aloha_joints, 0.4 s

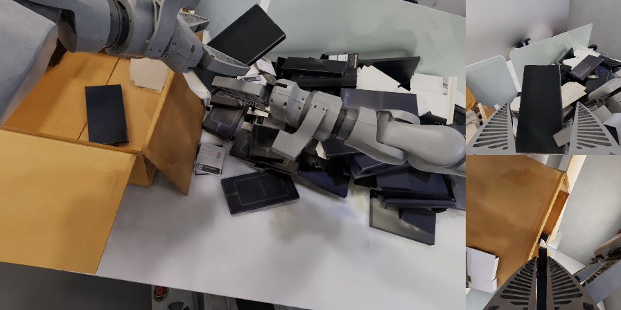R joints 1 -56 -100 -106 -45 -5 -7, 632 70 260, 57 79 -22, -25 42 87, 15. L joints 24 46 30 -98 -31 49 -49, 670 67 325, 45 -72 -53, -87 -49 -8, 119. Camera 256 188 686, 43 -24 -87, -17 -97 18
[0.411, 0.796, 0.519, -1.710, -0.548, 0.853, -0.855, 0.99, 0.011, -0.969, -1.737, -1.848, -0.786, -0.079, -0.126, 0.13]

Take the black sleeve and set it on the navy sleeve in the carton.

[0.409, 0.794, 0.522, -1.708, -0.543, 0.849, -0.857, 1.00, 0.011, -0.968, -1.740, -1.845, -0.790, -0.072, -0.129, 0.00]
